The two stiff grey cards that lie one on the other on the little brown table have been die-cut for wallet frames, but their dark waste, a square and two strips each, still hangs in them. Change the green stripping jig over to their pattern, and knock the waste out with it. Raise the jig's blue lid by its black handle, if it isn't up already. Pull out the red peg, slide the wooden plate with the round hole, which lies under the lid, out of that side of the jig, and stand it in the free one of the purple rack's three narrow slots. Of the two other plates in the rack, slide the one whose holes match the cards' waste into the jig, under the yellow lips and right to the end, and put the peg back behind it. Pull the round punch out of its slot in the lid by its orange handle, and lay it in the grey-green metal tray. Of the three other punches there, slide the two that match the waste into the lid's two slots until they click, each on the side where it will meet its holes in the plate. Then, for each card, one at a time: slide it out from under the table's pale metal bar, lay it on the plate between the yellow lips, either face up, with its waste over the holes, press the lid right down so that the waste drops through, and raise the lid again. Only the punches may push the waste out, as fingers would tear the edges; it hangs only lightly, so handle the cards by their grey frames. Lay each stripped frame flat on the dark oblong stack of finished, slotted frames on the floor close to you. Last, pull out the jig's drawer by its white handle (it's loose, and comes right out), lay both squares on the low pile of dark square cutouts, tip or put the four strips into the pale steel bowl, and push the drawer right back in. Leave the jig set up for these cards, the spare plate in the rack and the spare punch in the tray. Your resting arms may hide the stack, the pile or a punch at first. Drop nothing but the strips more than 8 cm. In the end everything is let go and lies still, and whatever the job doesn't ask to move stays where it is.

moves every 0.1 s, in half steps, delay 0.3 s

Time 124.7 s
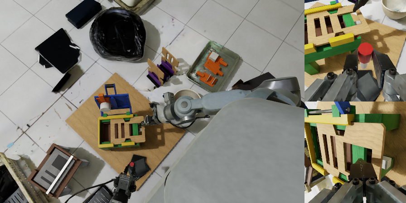C572 R483757300437577493577563510000e617680311 L479739256520557580597499477019e490654119

R462518491501504489500
R466518498e463526482
R460514498
R446506497
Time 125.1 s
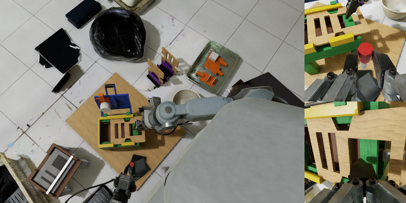C572 R475759296449586496585551508000e603691308 L479739256520557580597499477019e490654119

R438500499
R445502498
R466502501
R477502502
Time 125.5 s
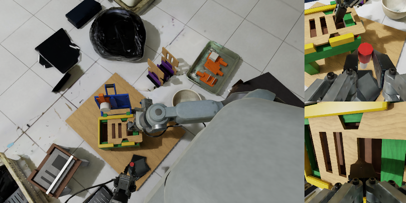C572 R465760295449586496586551508000e594695306 L479739256520557580597499477019e490654119

R474502501
R480500499
R493502501
R507476502
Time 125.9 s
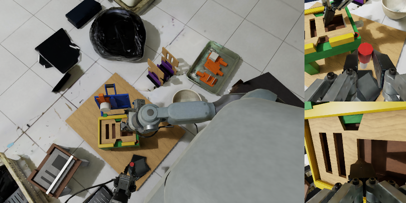C572 R459760295449586496586551508000e588698305 L479739256520557580597499477019e490654119

R522454504
R517464504
R504488502
hold
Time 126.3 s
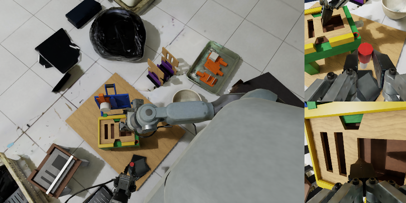C572 R461757295450586496586550508000e587698305 L479739256520557580597499477019e490654119

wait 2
R528490502500494506516 L503504530
R555480502498486513516 L505506560
R572476503496484514513 L506504575
R547484501497490508500 L504502550
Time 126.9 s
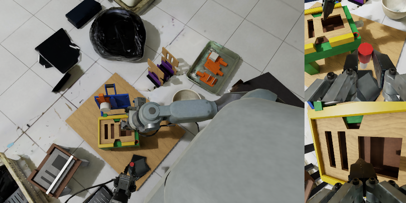C572 R463754295448585495584553510002e593695307 L479740258520557579597499477019e489657121

R545484502498490507517 L505504547
R555476502496486514516 L505508557
R572476505496484514511 L508504568
R550486501498490507500 L505502544
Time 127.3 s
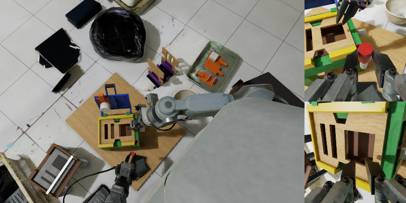C572 R474750295441580487578560516021e609685312 L479741269519557580597499477019e489668127

R547486501498490507517 L504504531
R555476499496486514516 L503512527
R569482505498486510511 L505510530
R550490501498490507500 L503508521
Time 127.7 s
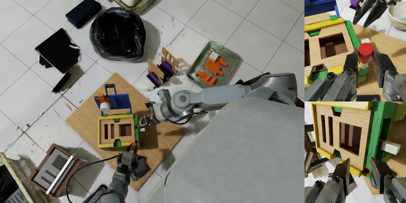C572 R485746295436574480571567522036e621672318 L480742279519557580597499477019e488676134

R538490501498492507517e526452509 L502508511
R538490501498490507517e522452510 L503512503
R535492503498492504511 L504512502
R529496506500494503500 L503510503
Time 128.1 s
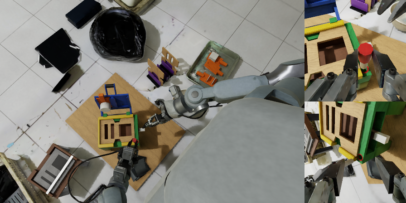C572 R495742296432569473564573526052e630658322 L480744283519557580597499477019e488680137

R524498503500496503500 L500508503
R521500503500496503500 L500506503
R518498502 L501504501
R517500504500496500500 L501504501
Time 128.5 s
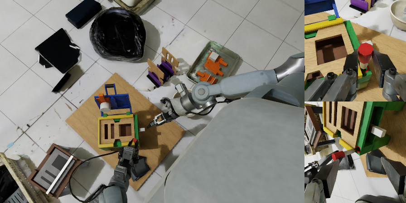C572 R501740296431566469559575528063e633650325 L480746283520557580597499477019e489680138

R514498501500496503500 L501506501
R514498504 L500506503
R513502502 L500502503
R505500503
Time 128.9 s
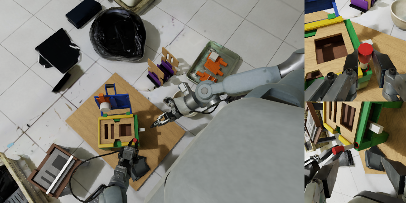C572 R504739296431564467557577529063e633645327 L480748283520557580597499477019e489681138

hold
hold
hold
hold
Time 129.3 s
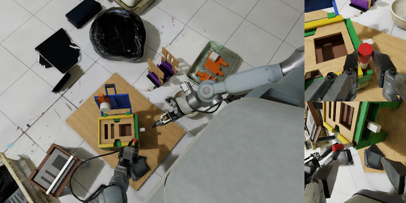C572 R505739296431564467557576530063e634643327 L480748283520557580597499477019e489681138

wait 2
L503504503
L505506503
L504510502
L501514499
L499512499
L499512499
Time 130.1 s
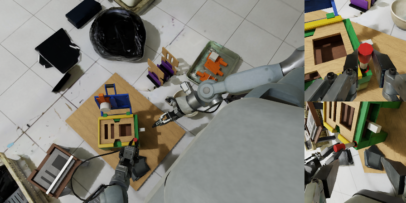C572 R505739296431564467557577530063e634643327 L481749284520557580597499477019e489682139

L500514500
L500514500
L500514500
L500512500
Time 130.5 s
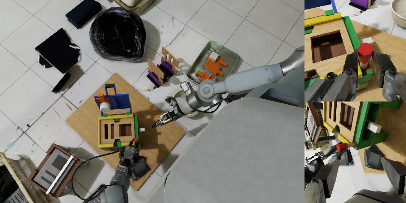C572 R505739296431564467557577530063e634643327 L481751284520557580597499476019e489682139

L500510500
L499506499
hold
hold
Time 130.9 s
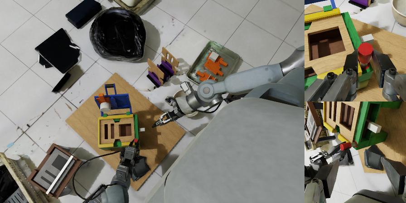C572 R505739296431564467557577530063e634643327 L481754284520557580597499477019e490683140

hold
L500500500500500500524
L500500500500500500524
L500500500500500500520
L500500500500500500506
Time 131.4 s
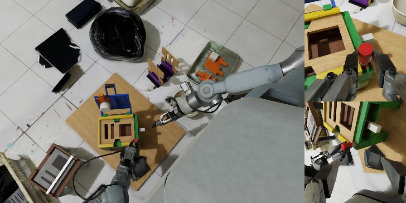C572 R505739296431564467557577530063e634643327 L481754284520557580597499477021e490683140

hold
hold
hold
R517508522504506496500 L495490486
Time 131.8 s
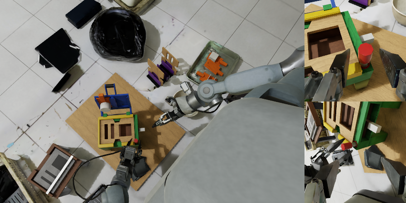C572 R505739296431564467557577530063e634641328 L481754284520557580597499477042e489682139

R534516547508512491500 L492478473
R544520555508514488500 L489474464
R531514537506510492500 L494480476
R532514536508510491500 L492480483499498496500
R539516546509514489500 L487476485499498490500
R545520553511514488500 L480474483499498490500
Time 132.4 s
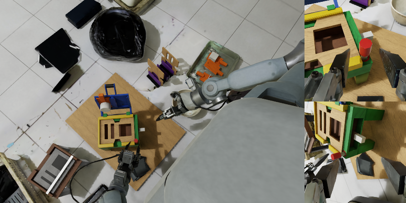C572 R512742306433570477564571528063e633633332 L479750278520557580597499477042e488678135

R532514533506510492500 L482482489
R532514536506510492500 L480478496499498490500
R540518547508514488500 L475472499500496482500
R547520555509514486500 L460468501500494482500
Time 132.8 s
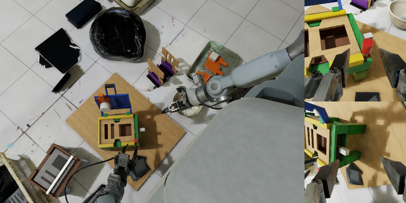C572 R519745316436576488572565526063e629624338 L476746276522556580597493478042e487676134

R533514537506508492500 L472480498499496487500
R535518536508510491500 L470482503499496487500
R544522549508514488500 L467482508498496480500
R549522555509516486500e475476520 L455478513498494480500
